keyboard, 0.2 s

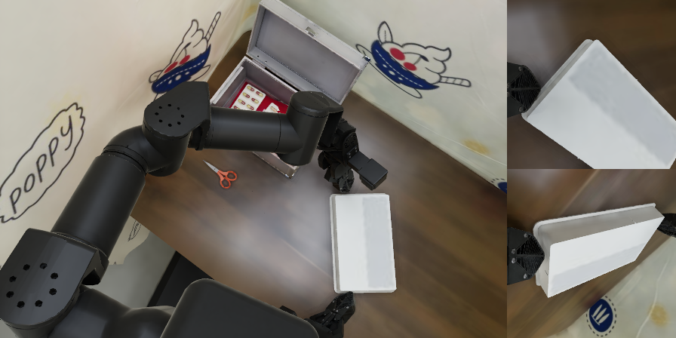R 229 1057 -92, 68 41 60, 66 -70 -27, 0. L 224 1062 174, 27 90 -34, -75 -3 -67, 0. Camera 1085, 0 98 20, 100 0 0

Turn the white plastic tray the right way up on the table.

R> r2 L> r2
